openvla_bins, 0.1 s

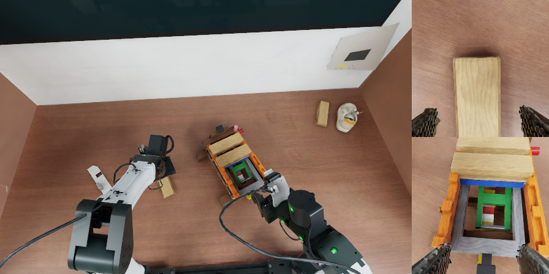R 172 162 681, -41 -34 85, 87 -44 24, 50. L -180 134 850, -11 22 97, 91 -37 19, 64. Camera 865, -1 -48 -88

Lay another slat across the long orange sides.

128 128 128 128 128 128 141 128 129 132 128 128 128 180
